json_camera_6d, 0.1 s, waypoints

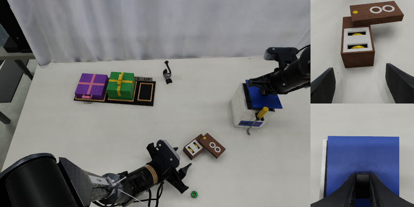R 346 -42 633, 1 22 97, 100 4 -2, 14. L 80 171 632, 68 -15 71, 60 66 -44, 55. Camera 655, 0 -56 -83
{"right": {"position": [0.346, -0.042, 0.633], "rotation": [0.041, -0.974, 0.224, 0.999, 0.038, -0.017], "gripper": 0.014}, "left": {"position": [0.080, 0.171, 0.632], "rotation": [0.410, -0.733, -0.543, 0.603, 0.664, -0.442], "gripper": 0.055}}

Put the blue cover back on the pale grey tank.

{"right": {"position": [0.334, -0.043, 0.626], "rotation": [0.081, -0.975, 0.206, 0.996, 0.073, -0.048], "gripper": 0.000}, "left": {"position": [0.081, 0.167, 0.631], "rotation": [0.395, -0.731, -0.556, 0.604, 0.663, -0.442], "gripper": 0.056}}
